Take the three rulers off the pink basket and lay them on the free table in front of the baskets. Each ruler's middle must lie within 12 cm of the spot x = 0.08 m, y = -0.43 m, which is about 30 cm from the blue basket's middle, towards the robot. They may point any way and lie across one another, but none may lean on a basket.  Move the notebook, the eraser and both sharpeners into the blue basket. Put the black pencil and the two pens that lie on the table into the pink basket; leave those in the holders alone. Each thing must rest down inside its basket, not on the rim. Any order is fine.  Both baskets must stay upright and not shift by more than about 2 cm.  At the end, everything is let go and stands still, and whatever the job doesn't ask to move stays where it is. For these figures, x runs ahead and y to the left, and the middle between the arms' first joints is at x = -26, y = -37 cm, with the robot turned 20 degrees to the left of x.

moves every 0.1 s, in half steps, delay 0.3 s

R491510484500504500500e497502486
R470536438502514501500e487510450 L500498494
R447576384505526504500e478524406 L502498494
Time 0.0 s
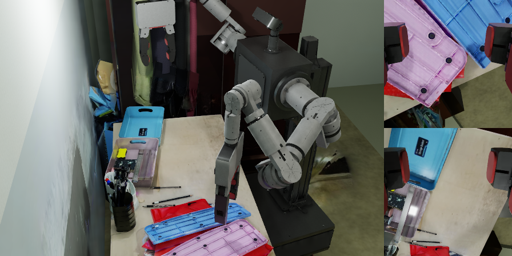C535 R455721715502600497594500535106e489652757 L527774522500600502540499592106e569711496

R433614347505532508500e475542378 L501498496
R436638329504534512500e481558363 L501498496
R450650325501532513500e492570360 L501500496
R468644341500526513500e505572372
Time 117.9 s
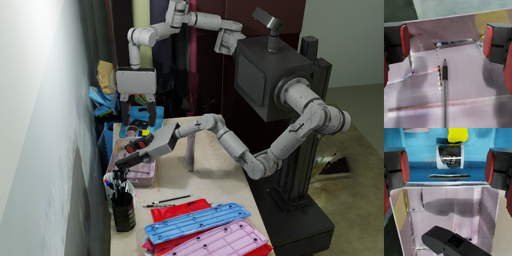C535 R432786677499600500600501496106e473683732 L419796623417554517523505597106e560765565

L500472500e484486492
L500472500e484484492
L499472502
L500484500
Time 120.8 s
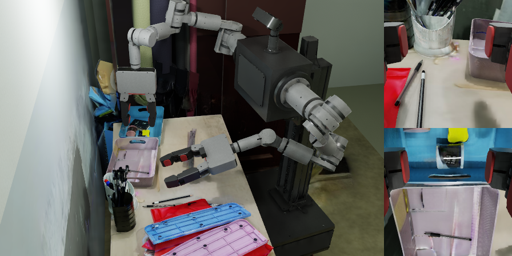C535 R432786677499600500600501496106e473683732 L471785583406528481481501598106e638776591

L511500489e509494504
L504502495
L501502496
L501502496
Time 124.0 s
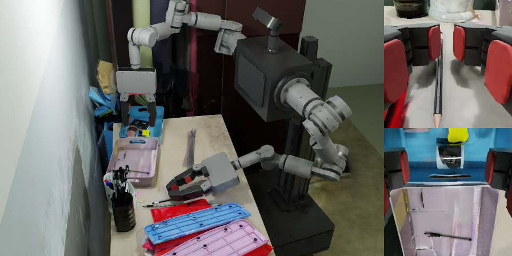C535 R432786677499600500600501496106e473683732 L473809577408529475475505597021e637781578

L500508500
L501508498500500500482
L500504500498500499466
L499504502
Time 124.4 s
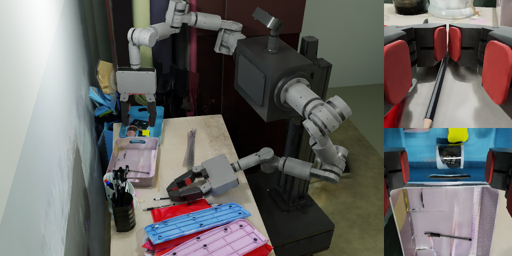C535 R432786677499600500600501496106e473683732 L472811576407528475475505597028e637781576

L500506500e494504487
L500506500e496504483
L500504500
hold
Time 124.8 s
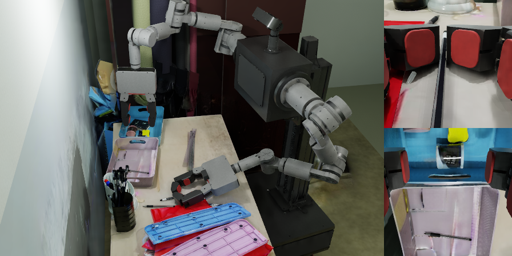C535 R432786677499600500600501496106e473683732 L473813576408529475475506597001e637781576

hold
L498492499
L494480498
L494474500
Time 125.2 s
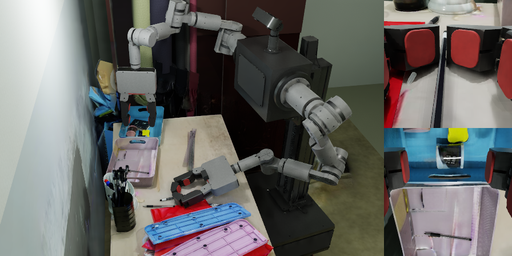C535 R432786677499600500600501496106e473683732 L473813576408528474475506597001e636782575

L496474500
L496476500
L494476498501500503500
L496474499500500504500
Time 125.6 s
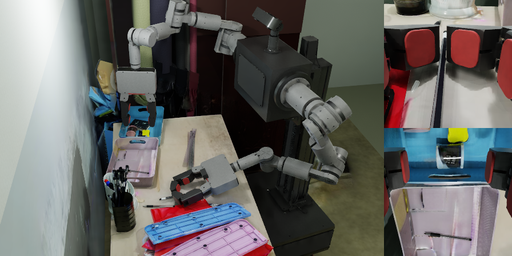C535 R432786677499600500600501496106e473683732 L472810576408529474475506597001e636782576

L496474499
L494474500499502504500
L494474500498500506500
L496472500
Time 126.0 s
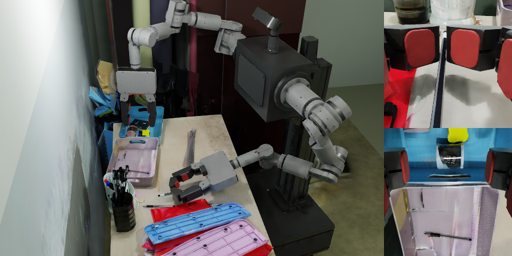C535 R432786677499600500600501496106e473683732 L471804575407527474475506597001e635781577

L496472499499500504500
L496476499500502504500
L494474498500500504500
L494474500499500504500
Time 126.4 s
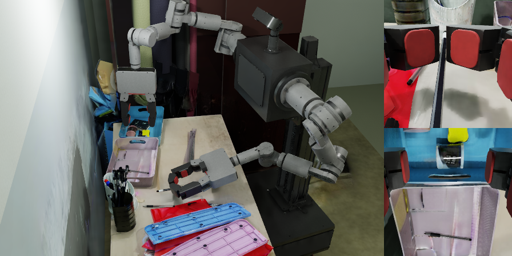C535 R432786677499600500600501496106e473683732 L470799576406524474475506597001e635782577

L494474500499500504500
L496472500498500506500
L496472500
L496484499
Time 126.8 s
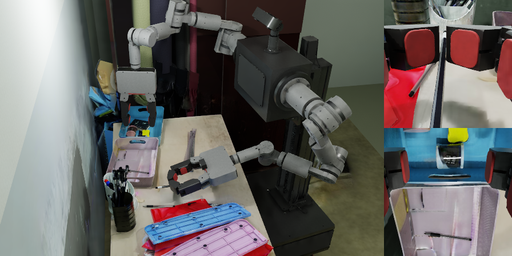C535 R432786677499600500600501496106e473683732 L469794575406522475475505597001e635782577

hold
hold
hold
hold
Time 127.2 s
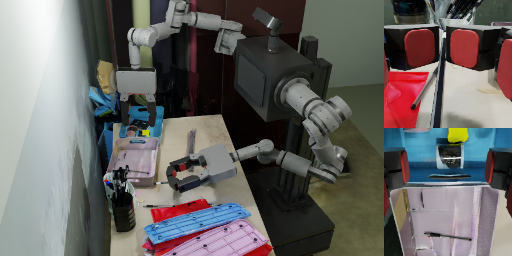C535 R432786677499600500600501496106e473683732 L468789575405519474475506597001e634782577

L497500503e497502497
L484502509502502501500e483506494
L466504517506504500500e465510491
L451504529508506496499e446512490
L438500539508510496499e430512489
L429500552510512497499e418510486
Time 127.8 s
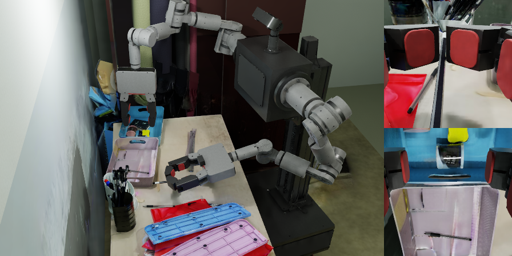C535 R432786677499600500600501496106e473683732 L466789576405519475476504597001e631783576

L422496567508514495499e405506486
L417490578507518492499e397500485
L419486589505522491499e394492482
L425484598503524493499e392484481
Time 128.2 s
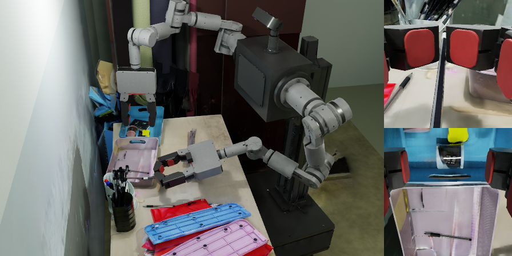C535 R432786677499600500600501496106e473683732 L452789585404523484483499599002e616785574

L431480604501526492499e394476482
L444478605497526490499e395468484
L455478603493526491499e401462484
L465480594491526490499e411458486
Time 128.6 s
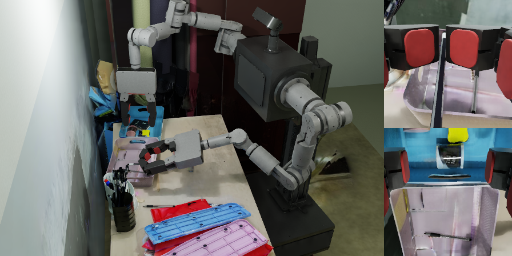C535 R432786677499600500600501496106e473683732 L435787605404529501500496600002e593782570

L475482583492524493499e425458489
L486484572492520493499e437460491
L492488557492516493499e446464495
L495490541493512495499e463472497
